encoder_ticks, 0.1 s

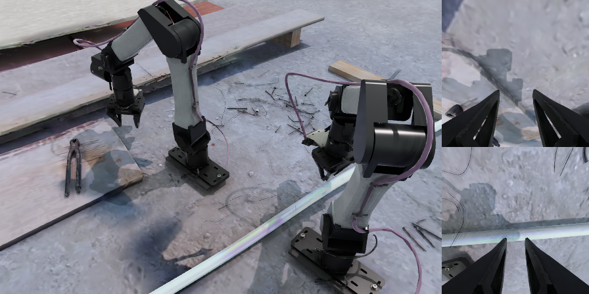R joints 38 77 46 -53 0 -38, 181 -86 76, 9 7 -99, 97 -25 7, 28. L joints 101 91 54 -48 0 59, -50 497 55, -1 8 -100, 66 -75 -6, 51. Camera -478 -351 713, 54 54 -64, 71 -71 0
2476,2927,2571,1451,2048,1613,28,3194,3088,2662,1501,2051,2722,51

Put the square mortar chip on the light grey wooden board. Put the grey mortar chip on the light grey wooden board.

2581,2970,2622,1458,2051,1736,29,3112,3062,2654,1508,2048,2653,46
